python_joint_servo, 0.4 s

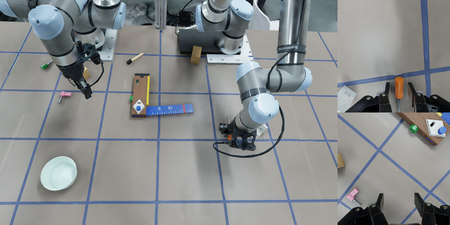R joints 84 -95 124 -119 -90 -136, 420 -286 152, 0 0 -100, 76 65 0, 59. L joints -85 -116 -107 -56 92 14, 537 296 24, -17 2 -99, -15 -99 0, 35. Camera 891 -2 803, -51 5 -86, 1 100 5
right.servo_j([1.460, -1.666, 2.157, -2.078, -1.566, -2.380])
right.gripper.move(0.059)
left.servo_j([-1.483, -2.028, -1.859, -0.982, 1.602, 0.251])
left.gripper.move(0.035)

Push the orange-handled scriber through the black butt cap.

left.servo_j([-1.482, -2.035, -1.867, -0.969, 1.601, 0.253])
